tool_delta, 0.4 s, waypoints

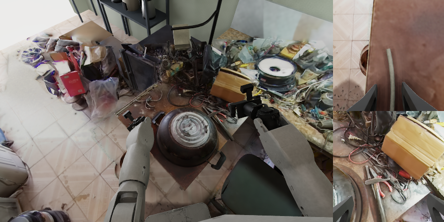R 328 644 440, -9 63 77, 97 -13 22, 90. L -211 900 440, -38 86 33, 66 1 75, 30. Base. Head -12 58. Camera 915, -2 85 53, 100 2 0

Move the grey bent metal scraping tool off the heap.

R501500500500500500470 L499499501499499499470
